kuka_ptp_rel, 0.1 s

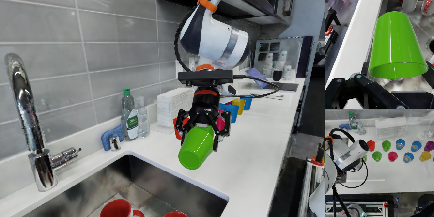R joints -1 -6 -4 -157 47 118 35, 304 116 134, -24 68 -70, 96 27 -7, 78. Camera 103 470 375, 63 -71 -31, -75 -66 -4

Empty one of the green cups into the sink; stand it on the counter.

PTP_REL {A1 -2.28, A2 -1.05, A3 0.10, A4 -0.09, A5 -5.13, A6 1.51, A7 2.78}
GRIP(37.1)
